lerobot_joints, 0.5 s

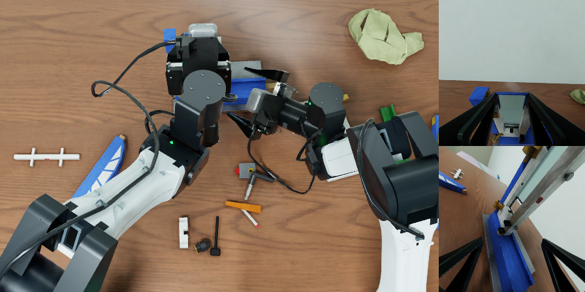R joints 16 129 52 65 -43 -42, 443 -8 87, 51 85 -16, 76 -36 54, 91. L joints -33 98 54 33 -33 -6, 464 72 242, 99 3 -16, 3 -100 -1, 46. Camera 34 36 901, 34 0 -94, 0 -100 0
{"right_j1.pos": 16.4, "right_j2.pos": 129.3, "right_j3.pos": 52.1, "right_j4.pos": 65.0, "right_j5.pos": -42.9, "right_j6.pos": -41.6, "right_grip.pos": 100, "left_j1.pos": -32.8, "left_j2.pos": 98.2, "left_j3.pos": 54.2, "left_j4.pos": 33.2, "left_j5.pos": -33.0, "left_j6.pos": -6.1, "left_grip.pos": 50}

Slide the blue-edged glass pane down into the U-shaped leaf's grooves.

{"right_j1.pos": 16.4, "right_j2.pos": 129.3, "right_j3.pos": 52.1, "right_j4.pos": 65.0, "right_j5.pos": -42.9, "right_j6.pos": -41.6, "right_grip.pos": 100, "left_j1.pos": -32.8, "left_j2.pos": 98.5, "left_j3.pos": 53.8, "left_j4.pos": 35.6, "left_j5.pos": -33.2, "left_j6.pos": -5.3, "left_grip.pos": 44}
